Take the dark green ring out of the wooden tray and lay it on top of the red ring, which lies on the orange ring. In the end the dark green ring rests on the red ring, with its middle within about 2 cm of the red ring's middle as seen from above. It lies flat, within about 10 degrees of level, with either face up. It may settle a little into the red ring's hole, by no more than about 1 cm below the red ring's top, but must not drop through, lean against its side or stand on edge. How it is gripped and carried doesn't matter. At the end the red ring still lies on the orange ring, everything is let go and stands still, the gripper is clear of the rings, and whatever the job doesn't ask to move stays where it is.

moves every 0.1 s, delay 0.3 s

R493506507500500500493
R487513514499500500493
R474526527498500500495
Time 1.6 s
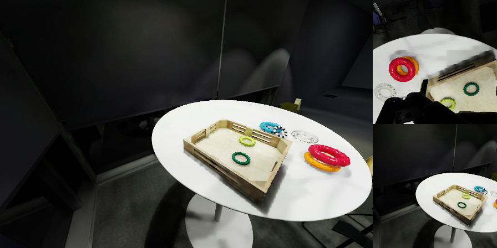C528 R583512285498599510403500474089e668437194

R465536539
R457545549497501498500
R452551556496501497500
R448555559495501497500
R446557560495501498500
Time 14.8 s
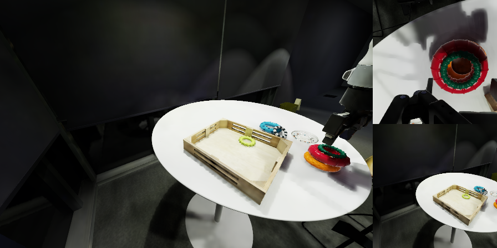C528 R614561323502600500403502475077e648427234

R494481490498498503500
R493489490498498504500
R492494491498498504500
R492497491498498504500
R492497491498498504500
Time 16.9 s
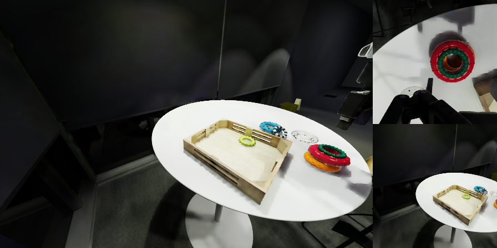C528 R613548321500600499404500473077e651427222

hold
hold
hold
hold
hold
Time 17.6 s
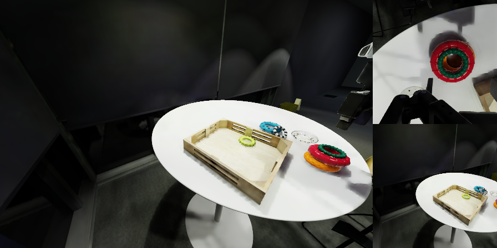C528 R613548321500600499404500473077e651427222

done
